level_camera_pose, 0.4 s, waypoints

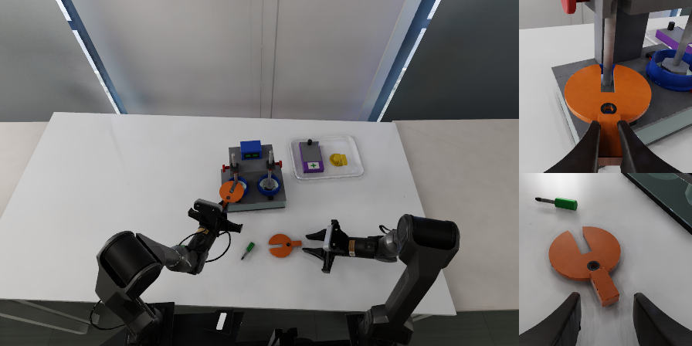R 165 925 342, -83 50 26, 29 0 96, 39. L -99 854 438, 31 34 89, 95 -1 -33, 16. Camera 960, 1 84 55, 100 -1 0
R541731336417550526529500596039 L475713360531534589595499467016

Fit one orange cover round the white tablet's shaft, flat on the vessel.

R541731336417550526530500596038 L477714364531539587594500467012
